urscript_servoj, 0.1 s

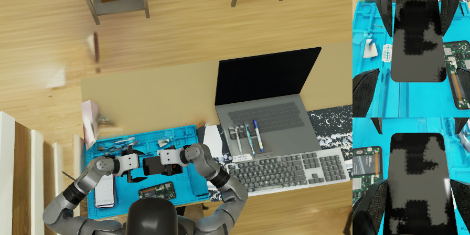R joints -43 -37 29 -18 10 45 70, 231 0 90, -9 74 -66, 99 11 -1, 66. L joints -32 70 -24 -31 -42 38 -49, 223 65 107, 9 -76 -65, -99 -13 1, 81. Camera 75 -48 1107, 31 -1 -95, -2 -100 0
servoj([-0.7455, -0.6397, 0.5104, -0.3224, 0.1747, 0.7900, 1.2261]) # right
rq_move(51) # right
servoj([-0.5544, 1.2215, -0.4270, -0.5343, -0.7401, 0.6622, -0.8618]) # left
rq_move(2) # left

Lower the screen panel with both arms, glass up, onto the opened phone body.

rq_move(96) # right
servoj([-0.5886, 1.1431, -0.5034, -0.5353, -0.6917, 0.7009, -0.8117]) # left
rq_move(0) # left
